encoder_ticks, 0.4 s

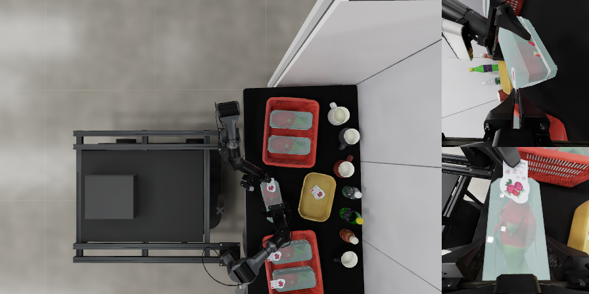R joints 33 96 -59 43 51 -91, 212 -12 83, -12 58 -80, 98 19 -2, 85. L joints -83 59 -23 77 44 -14, 181 98 132, 73 -44 -52, -47 24 -85, 4. Camera -14 244 2011, -2 1 -100, 100 -1 -2
2428,3139,1377,2541,2632,1009,85,1109,2715,1781,2920,2546,1891,4

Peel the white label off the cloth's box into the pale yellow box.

2428,3139,1377,2540,2632,1006,75,1123,2703,1750,2848,2548,1994,0
